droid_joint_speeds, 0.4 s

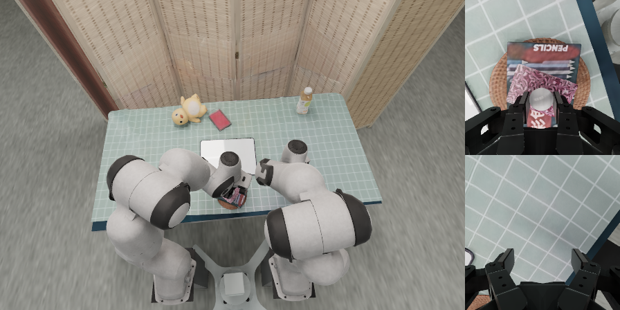R joints -30 -18 37 -169 23 152 -4, 327 -245 102, 0 0 -100, -83 -56 0, 68. L joints -24 6 -14 -155 4 161 24, 312 -3 54, -1 1 -100, -93 36 1, 27. Camera -139 -21 1235, 48 1 -88, -3 -100 -2

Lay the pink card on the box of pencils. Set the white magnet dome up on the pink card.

[0.00, 0.00, 0.00, 0.00, 0.00, 0.00, 0.00, 0.20, -0.02, 0.08, 0.03, 0.01, 0.07, 0.07, -0.06, 0.81]
